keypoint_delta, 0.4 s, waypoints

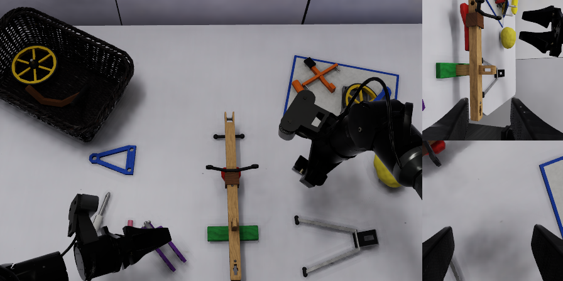R 166 809 332, -25 95 20, 54 -4 84, 64. L -85 802 185, 86 37 35, 40 -92 -2, 35. Camera 931, 0 92 40, 100 0 0

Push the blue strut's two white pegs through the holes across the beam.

R551517527451474547511506496 L500500500
